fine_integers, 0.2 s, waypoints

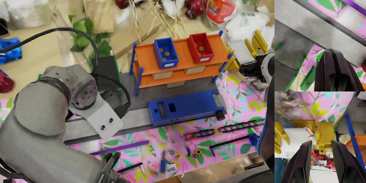R 304 -235 82, 50 6 -87, -8 100 2, 26. L 280 156 62, -1 -11 -99, -45 89 -9, 0. Camera 20 194 715, 40 -21 -89, -28 -95 10
30351,-23548,8192,-1005,26164,530,2633,28017,15604,6221,7214,-30195,1622,0

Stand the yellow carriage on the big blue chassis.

31501,-23890,6466,-807,26149,395,2700,28024,15622,6236,7169,-30249,1599,0
